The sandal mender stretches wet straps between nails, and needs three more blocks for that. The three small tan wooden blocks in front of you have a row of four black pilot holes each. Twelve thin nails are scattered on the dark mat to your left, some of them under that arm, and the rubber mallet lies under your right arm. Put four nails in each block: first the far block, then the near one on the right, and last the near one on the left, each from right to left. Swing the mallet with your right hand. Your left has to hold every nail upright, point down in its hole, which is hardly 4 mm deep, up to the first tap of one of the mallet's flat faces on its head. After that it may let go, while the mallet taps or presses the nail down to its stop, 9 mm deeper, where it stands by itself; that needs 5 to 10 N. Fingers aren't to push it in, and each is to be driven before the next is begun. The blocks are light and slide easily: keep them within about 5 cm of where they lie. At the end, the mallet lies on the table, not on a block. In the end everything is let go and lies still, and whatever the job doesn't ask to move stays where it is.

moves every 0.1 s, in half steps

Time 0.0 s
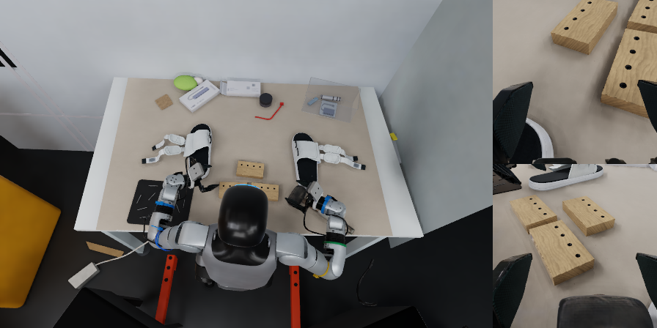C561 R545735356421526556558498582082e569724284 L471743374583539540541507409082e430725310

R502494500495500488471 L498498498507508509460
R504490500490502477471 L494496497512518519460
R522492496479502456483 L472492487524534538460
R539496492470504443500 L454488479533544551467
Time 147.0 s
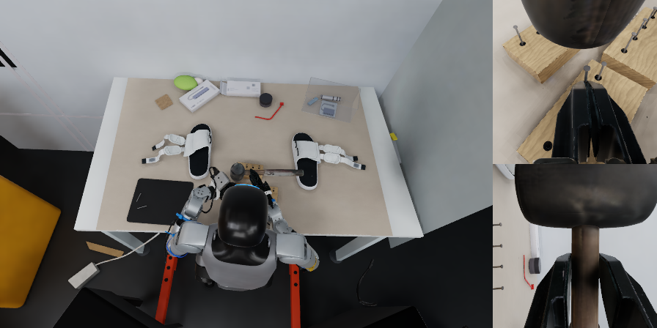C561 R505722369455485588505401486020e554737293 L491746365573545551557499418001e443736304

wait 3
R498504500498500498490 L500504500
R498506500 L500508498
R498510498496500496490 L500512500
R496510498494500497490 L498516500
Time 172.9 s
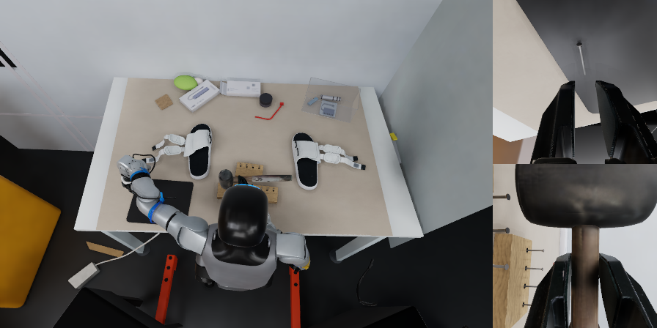C561 R495730366455505589496400504020e547740294 L393749355489597481590502456016e428698330

hold
hold
hold
L498510500
L498518500
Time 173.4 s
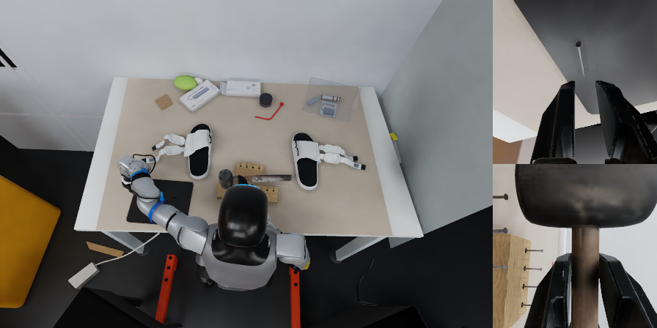C561 R495730366455505589496400503020e547740294 L394749355489597480590501456016e428699330

L496528500
L496530500500500502500
L498528500
L496522498
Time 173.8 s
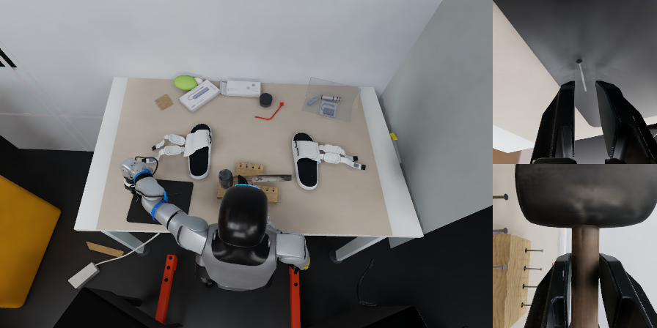C561 R495730366455505589496400504020e547740294 L394754355489597480589501455016e430702333

L496518498
L498514498
L496506500
hold
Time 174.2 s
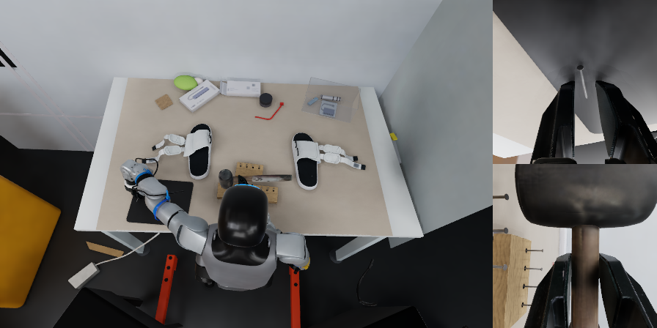C561 R495730366455505589496400504020e547740294 L393756355489597480590501456016e432703334

hold
hold
hold
hold
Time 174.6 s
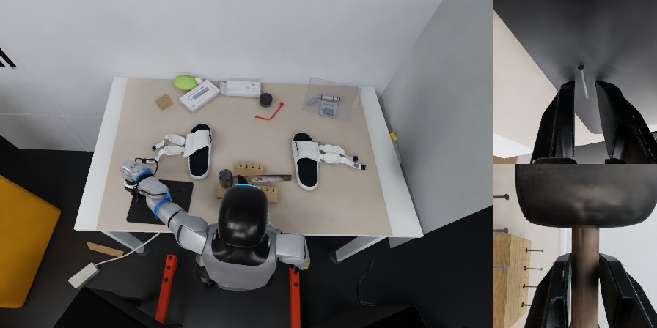C561 R495730366455505589496400504020e547740294 L393756355489597480590501456016e433704334

hold
R500492500502500502490 L500500502500500502484
R500486500506500503490 L500500502500500500484
R496470504515500509490 L504500500500500498494
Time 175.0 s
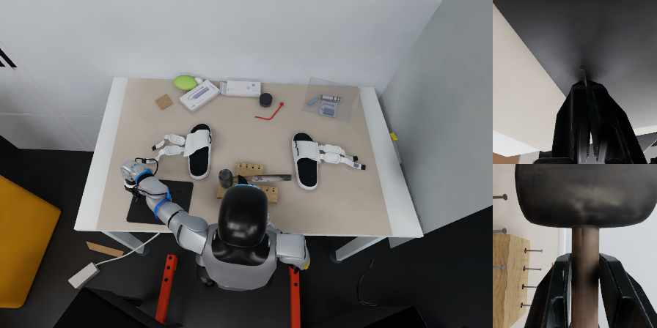C561 R495729366455503589497400502020e546740294 L393756355487597481590503456001e433704334

R493456507523500512490
R487460513526500513490
R486472516523500512490 L502496500500502500500
R486486516515500507490 L502490500500504504500e469482471
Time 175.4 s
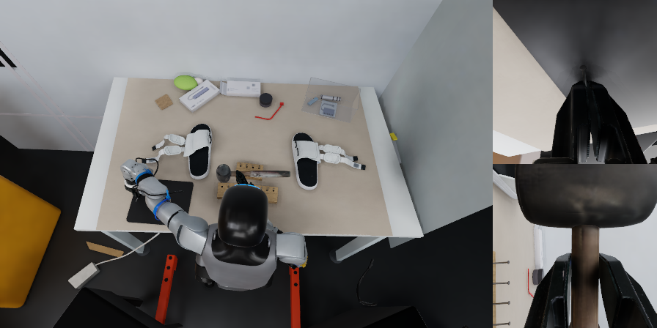C561 R493722368456487589504401487020e544741296 L393756355487597480589502454001e431703333

R489496511 L502482500503506506500e464476463
R493500507 L513466507507512509500
L528456515509520509500
L559442526513528509500
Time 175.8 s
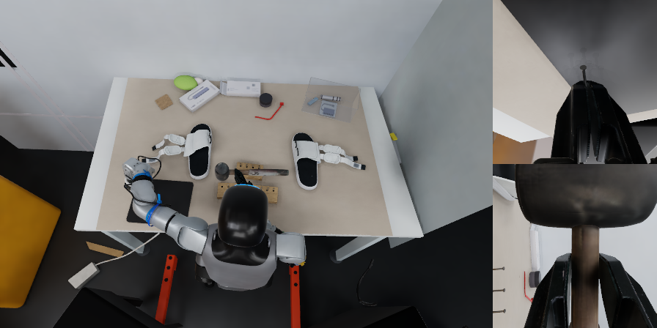C561 R491722369456486588504401486020e543741297 L395750356480597484584508447001e425697326

L588436535515534507500
L621440540520538498500
L639444542521538492500
L651456537524534481500
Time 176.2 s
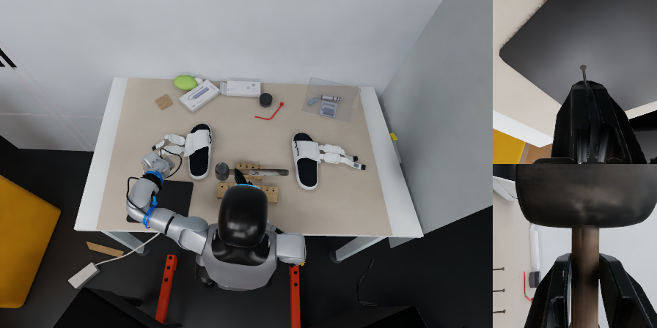C561 R491722369456485588505401486020e543741297 L416741362480598497571512430001e423691324

L654462534526532475500
L659476524530530463500
L663480521535528454500
L650486513539524446500e498546498
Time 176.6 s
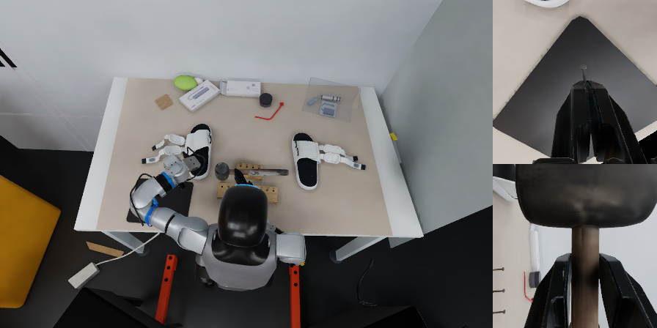C561 R491722369456485588505401486020e543741297 L443740365503599512560508420001e425695325

L636484512542520443500e499564490
L621486506546516437500
L615486506553514430500
L592480513561510429500
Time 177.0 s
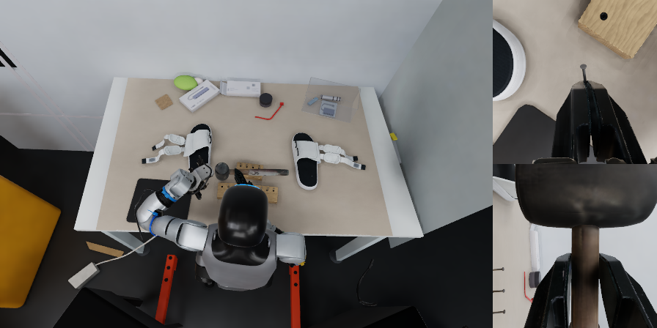C561 R491722369456485588505401486020e543741297 L464745361542587528554501416001e425712318

L576476518565506431500
L553476525564502437500
L543478526562502441500
L527480525553500452500e531538426
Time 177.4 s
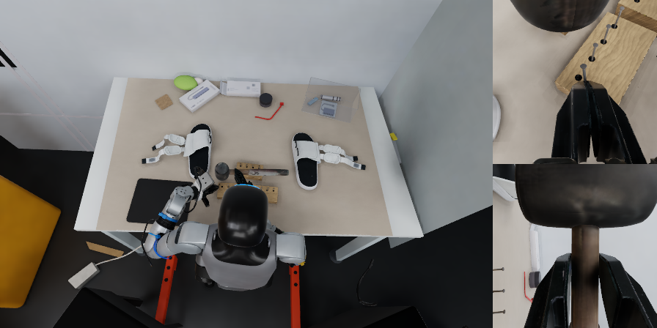C561 R491722369456485588505401486020e543741297 L475745363570552549555504417001e429726300

L520484522546500461500e531530451
L516488514535502472500
L511492509526500479500
L504500504515502490500
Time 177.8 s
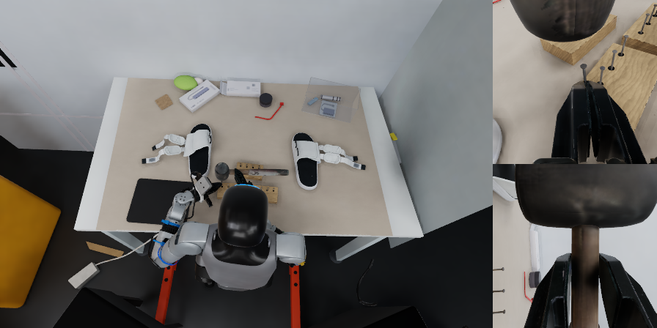C561 R491722369456485588505401486020e543741297 L477745365577531556557509418001e434731295

L500508500508500495500
L498504498
hold
L500494498
